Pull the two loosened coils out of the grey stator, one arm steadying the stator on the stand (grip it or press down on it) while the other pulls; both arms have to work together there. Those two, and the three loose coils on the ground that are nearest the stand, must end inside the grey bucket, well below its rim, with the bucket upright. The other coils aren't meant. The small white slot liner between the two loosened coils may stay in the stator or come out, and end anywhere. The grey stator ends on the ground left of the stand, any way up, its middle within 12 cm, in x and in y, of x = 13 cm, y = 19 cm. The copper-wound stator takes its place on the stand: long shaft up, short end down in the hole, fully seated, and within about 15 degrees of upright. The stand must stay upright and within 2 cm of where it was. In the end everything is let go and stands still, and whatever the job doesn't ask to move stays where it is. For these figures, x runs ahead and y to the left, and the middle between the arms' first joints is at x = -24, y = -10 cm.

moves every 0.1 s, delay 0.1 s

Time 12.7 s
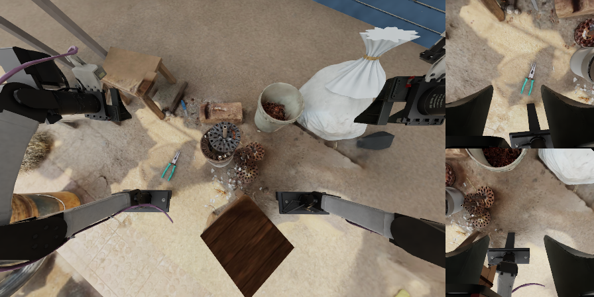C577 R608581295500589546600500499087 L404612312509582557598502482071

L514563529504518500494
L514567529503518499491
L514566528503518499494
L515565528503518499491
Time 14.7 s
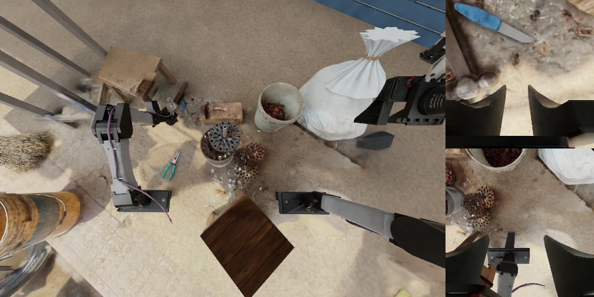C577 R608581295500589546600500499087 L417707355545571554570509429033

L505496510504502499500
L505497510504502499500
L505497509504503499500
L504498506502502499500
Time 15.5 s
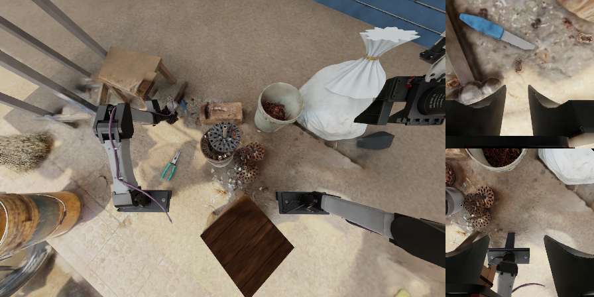C577 R608581295500589546600500499087 L418707357547569555569511428033

hold
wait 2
R492504504500499502500 L503504503501501501500
R484509508500498504500 L506509506501503501500
R468517516499496509495 L509516508500504501500
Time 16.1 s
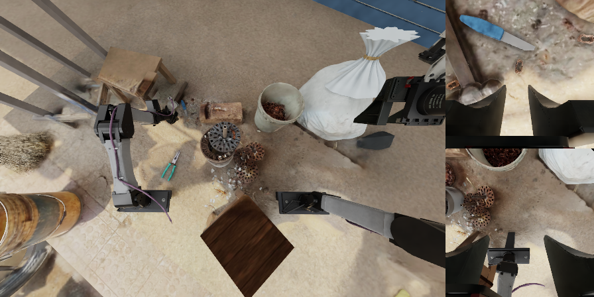C577 R606583296499589546600501501086 L419708360547568556568512427033

R454522521499494513495 L510519508500504501500
R442528526499493517493 L508519505499503500500
R436532528497493519495 L506517502
R432534528496493520493 L503515501
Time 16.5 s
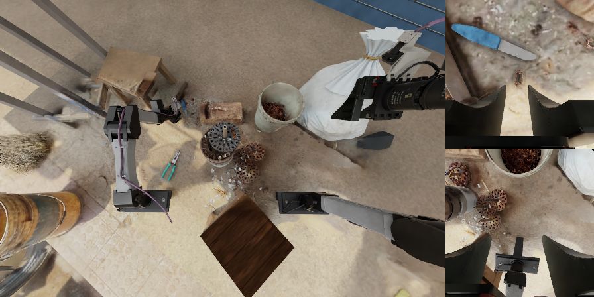C577 R592591304485588545599512509079 L421714362549568554565513425033

R431534527496493521495 L502513501
R431534525495493521493 L500510500
R431533524495493522495 L497507498
R430533523494493521493 L496504498
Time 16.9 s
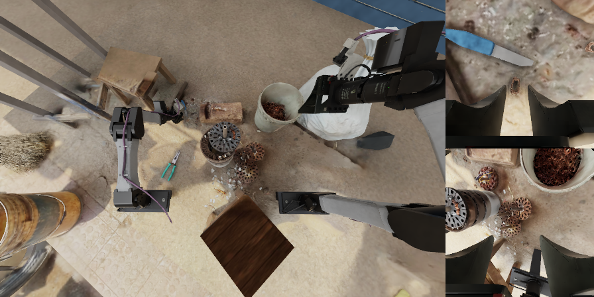C577 R568604316463583542593532518070 L424716363551568554564513424033

R430533522494492521500 L495504497
R430533521493491521493 L495504497498499501494
R431533520493491521500 L495504497498499501494
R431533519493491521493 L495504498498499501485
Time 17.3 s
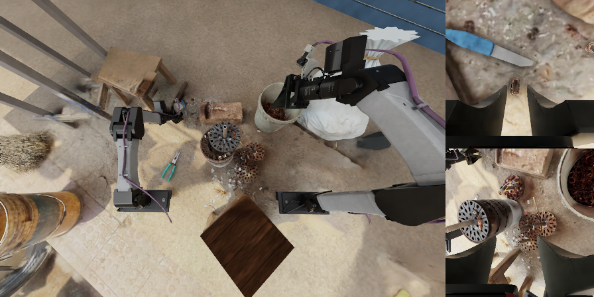C577 R547615327444574537583550526062 L424716363551568553564512424025

R431533518492491521500 L496504498499499501488
R431533518492490520493 L496503498499499501478
R431530519492490520500 L496503498499499501484
R430522523495490521494 L494494496499499501491
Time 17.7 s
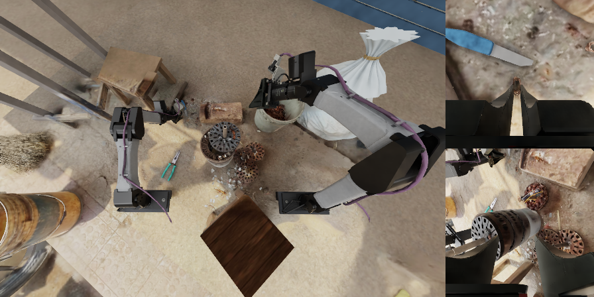C577 R529630334431566528572563528054 L424716363550568553564512424010

R430516525497490522500 L493485493500499501491
R430515525497489521493 L495469489500501500491
R431518523495489520495 L498453487502502499491
R435517517496491517500 L518436494508509496491
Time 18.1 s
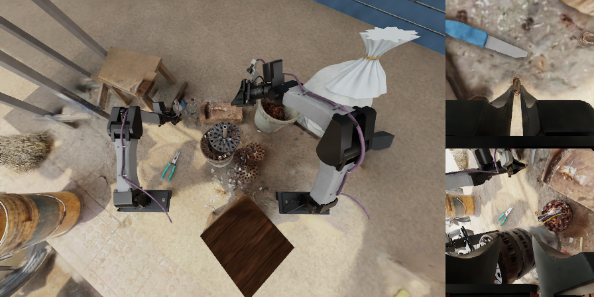C577 R505641346416550520554577534047 L422714355550571549563508423010

R439515511496493513500 L536422503514516493492
R452506505497495509500 L552415506518522490492
R462500504499497506500 L564416502519525488492
R477493503500498505500 L570419496518527487492
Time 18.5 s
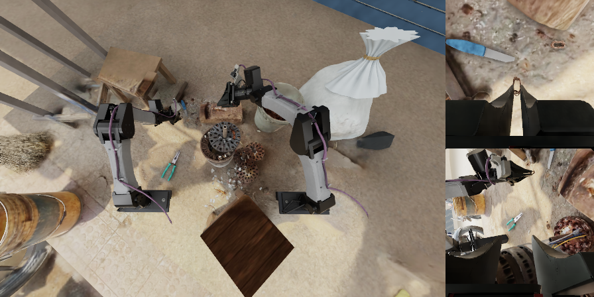C577 R493647347412545515547582532047 L431698355560563549553514416010

R486491503501499504500 L570421492517528487492
R492493502501499503500 L568420490517528487492
R492494502501498502500 L567418490518528486492
R492494501502498502500 L567418487518528486492
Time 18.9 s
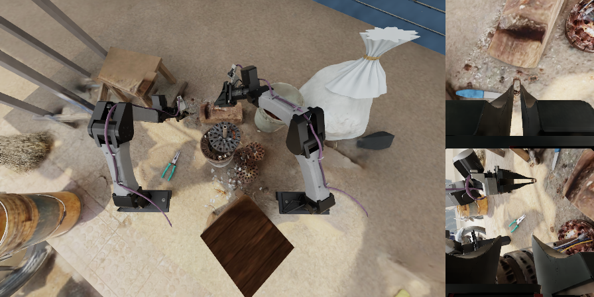C577 R491646348411544515546583532047 L450682353578550539532521408010

R493495501502498502500 L567419484517528486492
R494497498 L565422482515527487492
R495498498 L562423482515526487492
R496498498 L555428488515521489492
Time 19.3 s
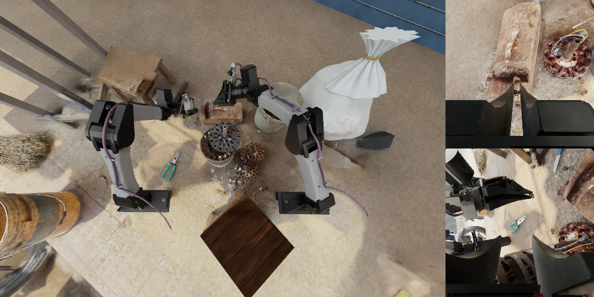C577 R489645348411543514545583534047 L470666348591536521510530405010

R498499499 L548431492514517490492
L544438493510512492492
L542443493508509493492
L538448493506506495492
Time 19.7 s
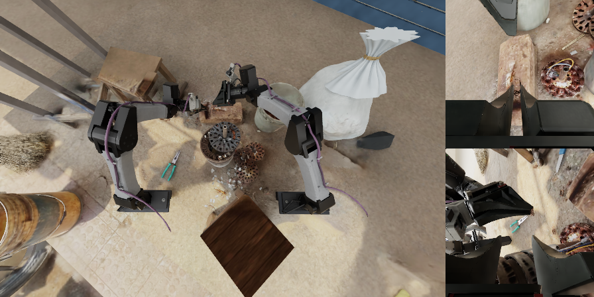C577 R489645348410542514544583534047 L480658346594532514502535407010

L533450495506504495492
L522454499506502495492
L514458502506501496492
L509462502505501496492
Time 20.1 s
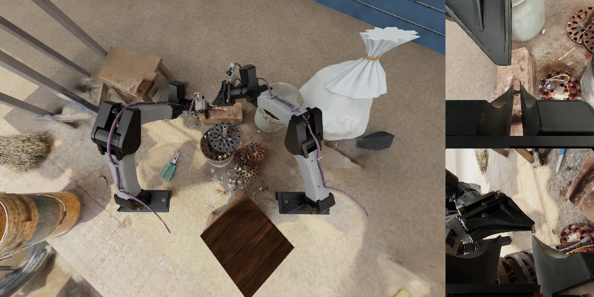C577 R489645348410542514544583534047 L487655344595531512500536407010

L508463502505501496492
L508462502505501496492
L508462502506501496492
L508466502506502497492
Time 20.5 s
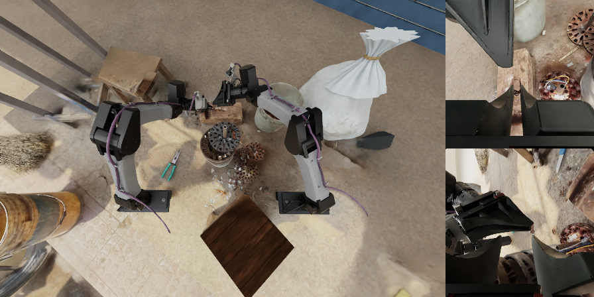C577 R489645348410542514544583534047 L487651345595529513501537407010

L506478500504502498492
L504491499
L501501497
L500503497
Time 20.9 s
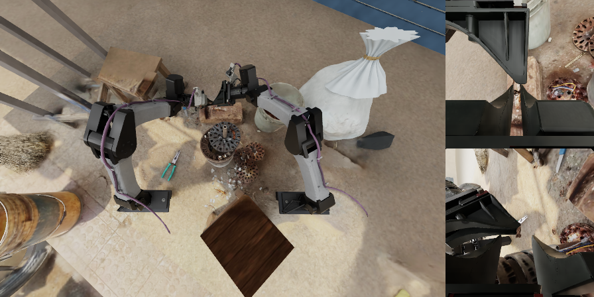C577 R489645348410542514544583534047 L489645346595527513501541409010

L500503497
L500502498
L500502498
L500502499
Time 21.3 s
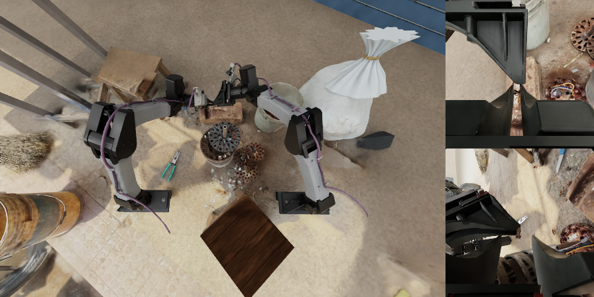C577 R489645348410542514544583534047 L489645345596527512500541409010

hold
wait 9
R500500501500500500460
R500500501500500500460
R500500501500500500472
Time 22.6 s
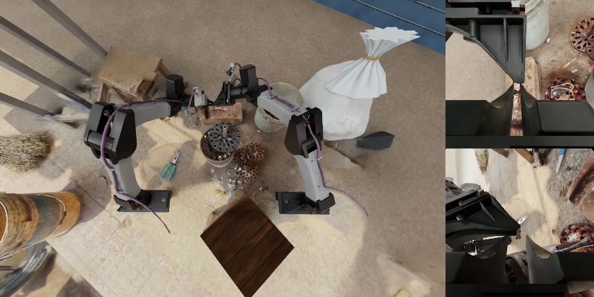C577 R489646348411542515545583534008 L489645345596527512500540409010

R499497499500500501492 L500502500
R499497499500500501493
R499498499500500501493
R499498499
R499498499
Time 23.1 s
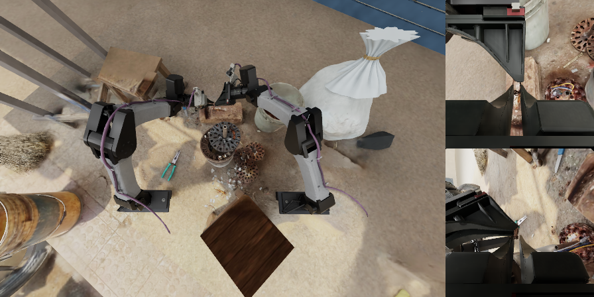C577 R489646348411542515545583534008 L489645345596527512500541409010

R499498499 L500502499
R500498499 L500502499
R500498499 L500502499
R500499498 L500502499
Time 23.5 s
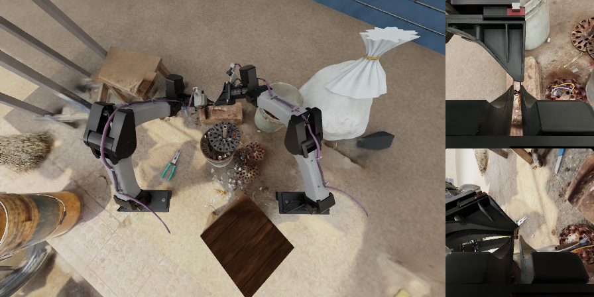C577 R489646349410542515544583534008 L489645345596527512500541409010

R500499498 L501502499
R500499498 L501502499
R500498498 L501501499
R500499498 L501501499
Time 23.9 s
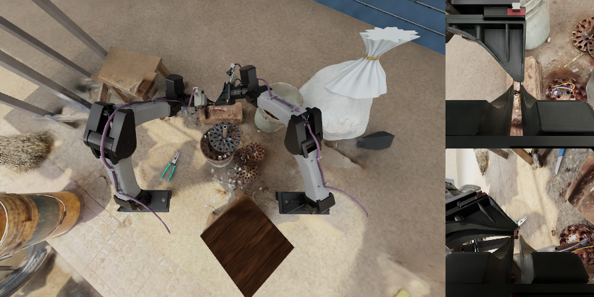C577 R489646349410542515544583534008 L488645345595527513500541409010

R500499498 L501501499
R500499498
R500499499
R500498499
R500498499
R500498499
R500498499
R500498499
R500498499
R500498499
R500498500
hold
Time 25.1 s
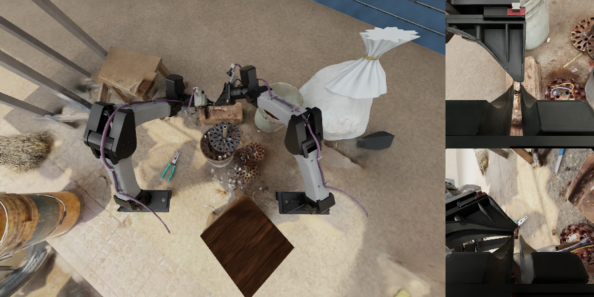C577 R489646348410542515544583533008 L489645345596527512500540409010

R499498500
R499498500
R499498500
R500498500 L500501500500500500514
L500501500500500500511
L500501500500500500508
R500498502 L497501502
R500499502 L495502504
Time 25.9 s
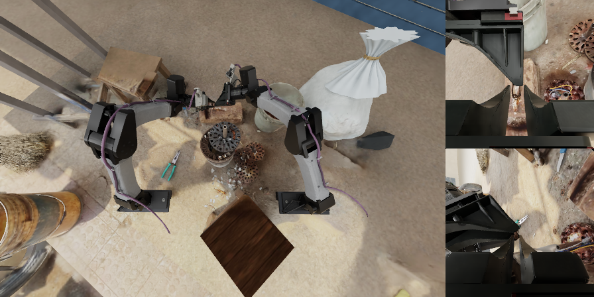C577 R489646348410541514544584533008 L490645344596527511499540409020

R500499503 L495501503
R500499502 L497501502500498500510
R500499503 L497501502500499500510
R500499502 L497502501499499501506
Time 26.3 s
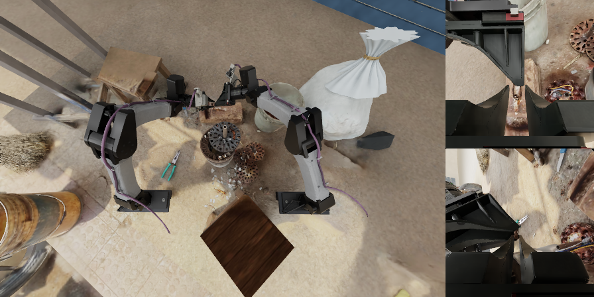C577 R489646348410541514544584533008 L490645344596526511499542409029

R500499502 L497503500
R500499502 L497502501
R500499502 L498501501
R508495500 L490505503
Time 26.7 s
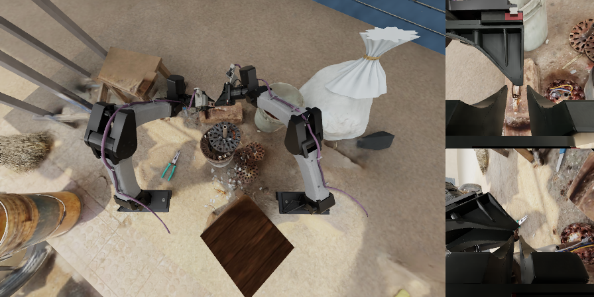C577 R489646348410542514544583533008 L490645344596527511499540409029

R516491498 L482509505
R531489499501501497493 L473518505498493500500
R542489501501502495493 L470527502496488500500
R560493510503506489493 L472538496490478500500
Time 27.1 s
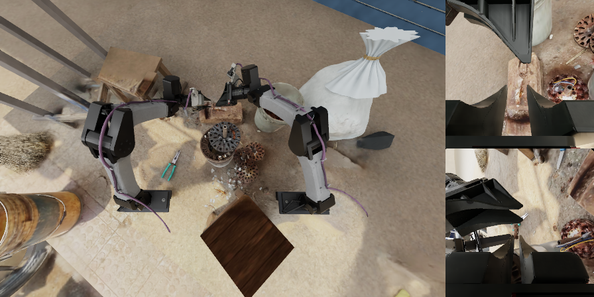C577 R494642345411544514546582534008 L482649346595526518505542409029

R573498517505508484493 L474543495485468501500
R582502522508510478493 L474547494481461501500
R587504525510511475493 L473547497480456500500
R589505525511512472493 L473547499480454500500
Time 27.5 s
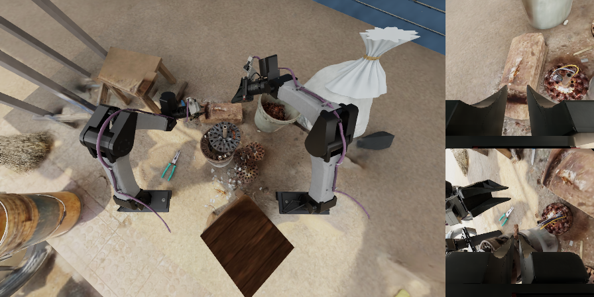C577 R521638350426563525567568530008 L473663343582530549540531414029

R591506525511512471493 L473550498479453500500
R593507524510512470493 L470550498481452500500
R595508524509512470493 L468547499484451500500
R596507524508512469493 L466545499485450500500
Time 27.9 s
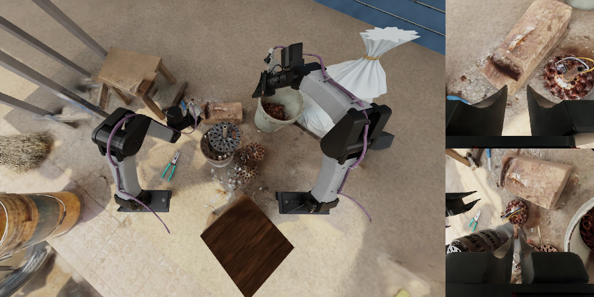C577 R545638356447576537585546527008 L467677341558543570570518431029

R596504524508513469493 L465544498486450500500
R593510526509512470493 L465542499488451501500
R591515527510512471493 L467541502489452501500
R572539522508510477493 L475536513495460500500
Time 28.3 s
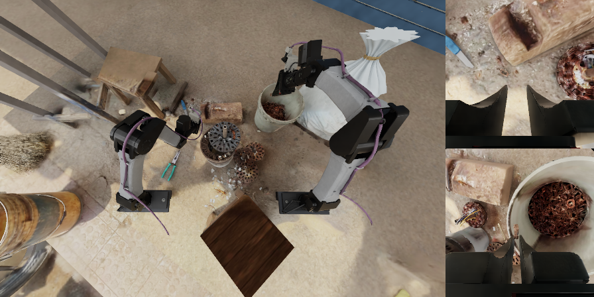C577 R575641365478583551597514518008 L457696337517561578595512470029

R556566512503508482493 L481531521500468499500
R535591499497505489493 L488524521502480499500
R521604495494503493493 L493518517503488499500
R513613490490502496493 L499506513503494499500
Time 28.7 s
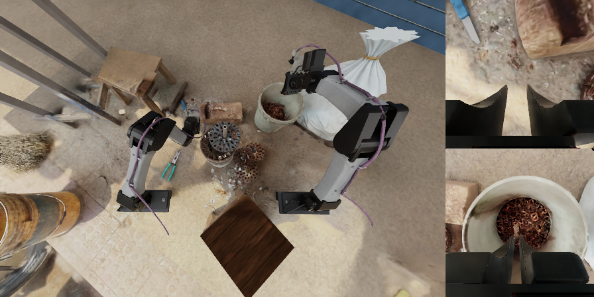C577 R583658370489580559599502515008 L454706341502562578599512488029

R511614486488502498493 L499499511503496500500
R510596486490502499493 L500495510503497500500
R510579487492503499493 L499495509503497500500
R509563488494503499493 L499496507503497500500
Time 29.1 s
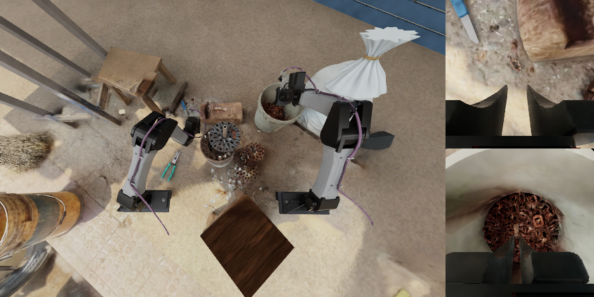C577 R584679370490582556599502515008 L454707342502562579599511489029

R509556488494503499493 L499496507502497500500
R509547486493502500493 L499497506502498500500
R509541485493502500493 L499498504
R508534487494502500523 L499500501
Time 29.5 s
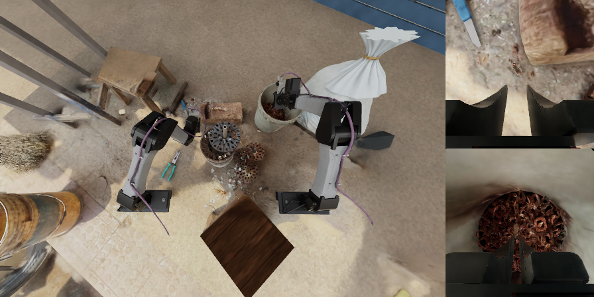C577 R584685369491583556599501515008 L454706344500560580599511491029

R508532488495502500523
R508532488494502500518
R508532487494502500500
R508529487494502500500
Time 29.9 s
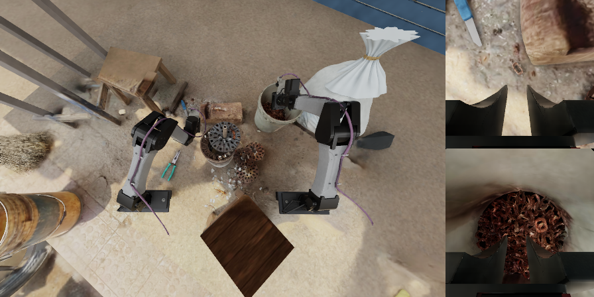C577 R585689368491584554599501515030 L453706344500560580599512491029

R507519491496502500500
R504508496
hold
hold
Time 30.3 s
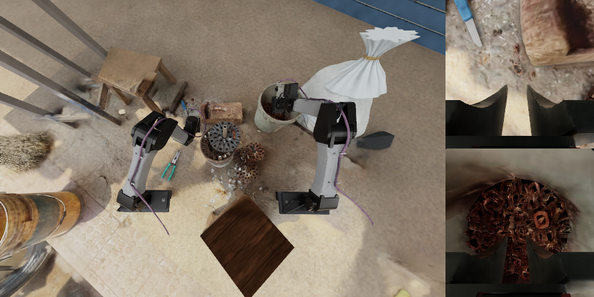C577 R586692366492585552599502514030 L453706344500560580599512492029

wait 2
R499490500 L501506504500497500505
R499480501 L501511509500494500505
R499459502 L500517511499490501500
R499436506 L498521510499489501500
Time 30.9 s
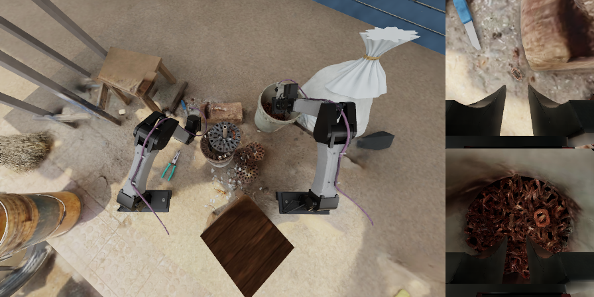C577 R587694363492588547599502513030 L454709347496560580599512496034

R499408515506500500500 L499519508500491500500
R499388525510500501500 L499517505500493500500
R498381530512500501500 L500515502500496501500
R497381529513500501500 L500513502
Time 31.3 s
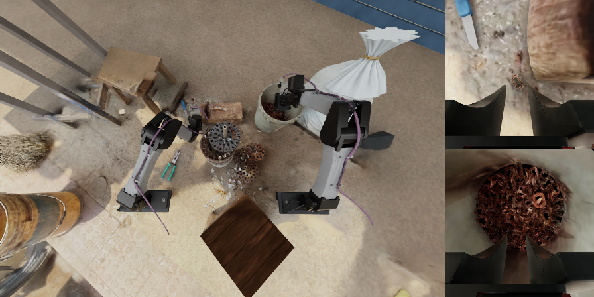C577 R587670363492590543599502513030 L453715351490559580599511505034

R484390521511498505500 L500509499
R472397513509497510500 L500506497
R450418505507494518500 L500506495
R429436498505491524500 L500506494
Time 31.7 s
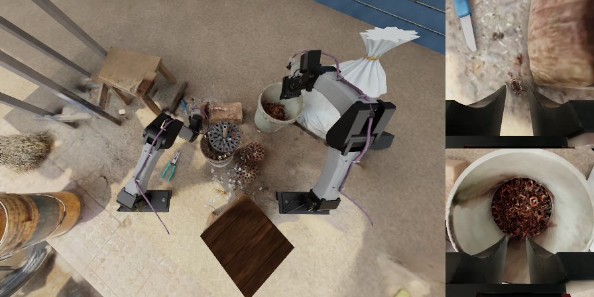C577 R581650365485588544599510514030 L453716352489558580599511505034

R411454490503488529506 L500506494498500501496
R404463485501486531506 L500506494
R405467482500486533506 L500505494498500501485
R408471477498487533500 L499505494498500501487
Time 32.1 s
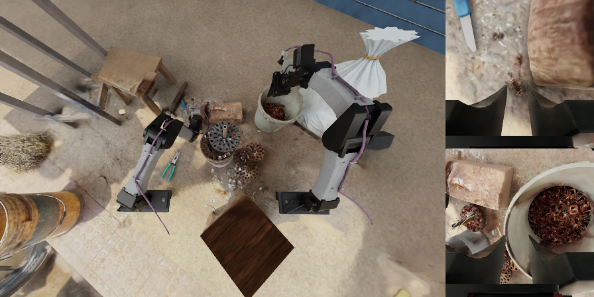C577 R558647362460582541592533523036 L453716352489558580599511506025

R410473474496487533500 L498505495498500501476
R410473472495487533500 L498504496498500501482
R409474470494486533505 L499495493498500501491
R411479468492485532505 L500487491498500501491
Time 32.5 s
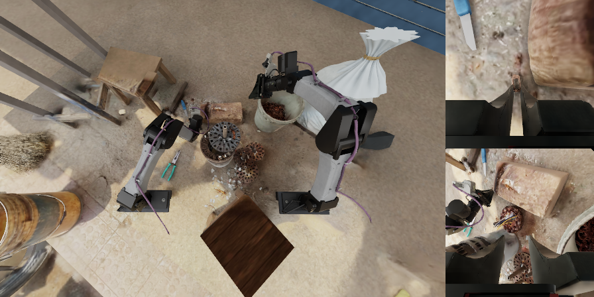C577 R531645358433565535574559532039 L453716352489559580599511506010

R413487466490485531505 L502471488500504501491
R415497464487485529500 L507456488502508500491
R424509467485487522500 L517442497508519499491
R431513472485489516500 L529426512514530496491
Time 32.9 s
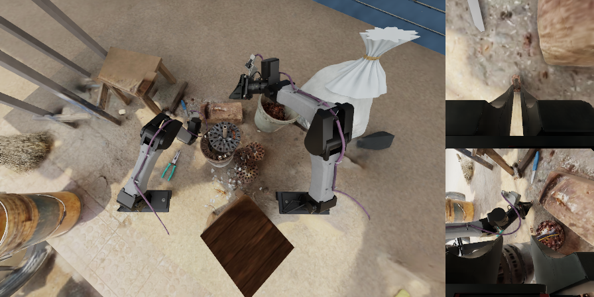C577 R505643352413543524549578539043 L450714342490562578599515501010

R447507484490493510500 L536420518517539496491
R460494495496496507500 L537423517517544497491
R475482501500497506500 L533428513517546498491
R485478504503498505500 L532430510517548498491
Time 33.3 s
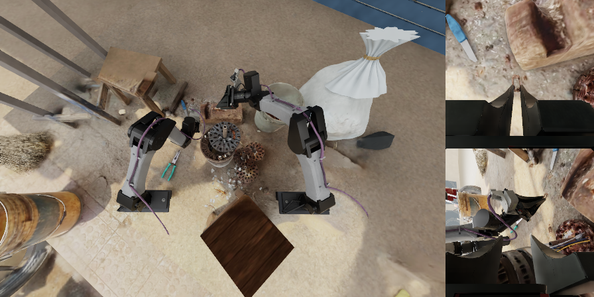C577 R492650348410540516543585531043 L458696344526551582592513463010

R489481502503498504500 L535427509518550498491
R490484500503497503500 L537422508520551497491
R491485499503497503500 L538419506522551496491
R491485499503497503500 L537420503522552495491
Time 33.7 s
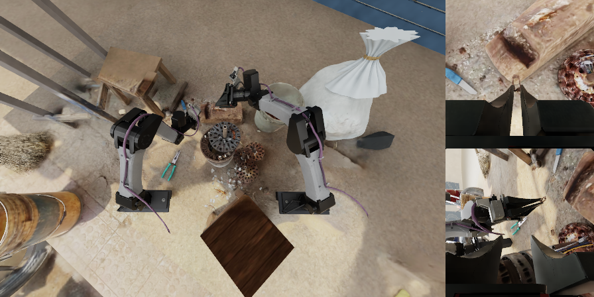C577 R492648349409539517542585532043 L464684345557543570572516432010

R492488497502497502500 L537419503523552494491
R493491497501498502500 L536412505526552493491
R496495498 L535408505527550492491
R498498498 L534407503528548491491
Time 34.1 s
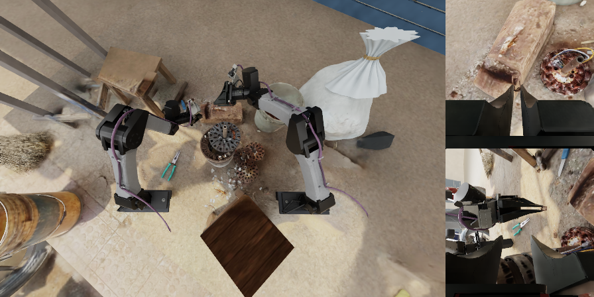C577 R490646348408537515540585534043 L471674345584537540535518408010

R500499500 L533411502528542491491
L532416501527535490491
L534424500524525491491
L537430499521518491491
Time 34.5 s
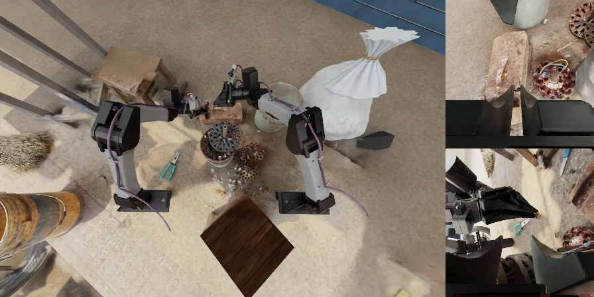C577 R489646348408537515539585534043 L478662345595529514506527404010

L536438497516512493491
L533443497513508494491
L521448501511506494491
L512451505511504494491
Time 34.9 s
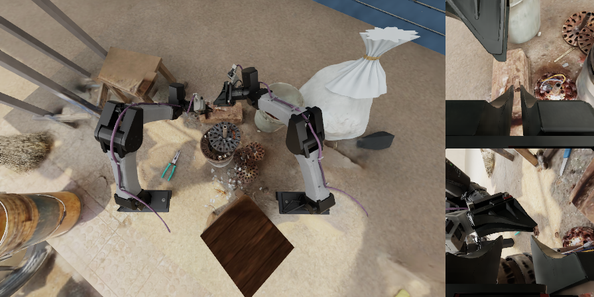C577 R489645348408536515539585534043 L487657342596527507498532405010

L507453507510503495491
L506454507510502495491
L505454507510502495491
L505454507510502495491
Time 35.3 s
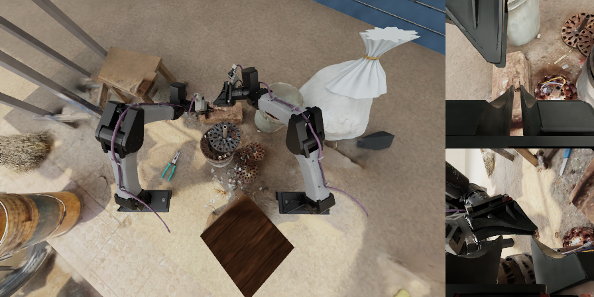C577 R489645348408536515539585534043 L488656343596527508498534406010

L504458506509502495491
L503470503506502496491
L502486500502502498491
L501498498
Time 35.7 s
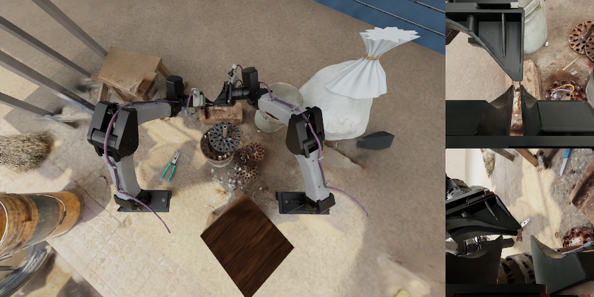C577 R489645348408536515539585534043 L489645345597522508498542409010

L500502498
L500503499
L500503499
L500502500
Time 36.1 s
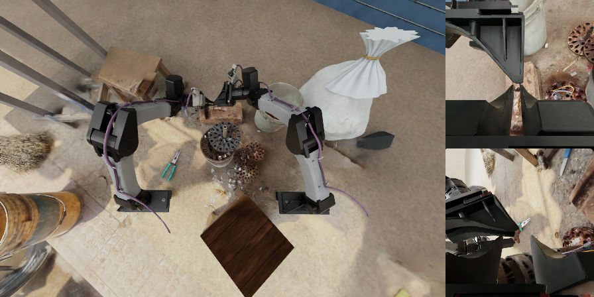C577 R489645348408536515539585534043 L489645345597522508498541409010

L500502500
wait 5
L499502500
hold
hold
hold
hold
R501500500500500500460
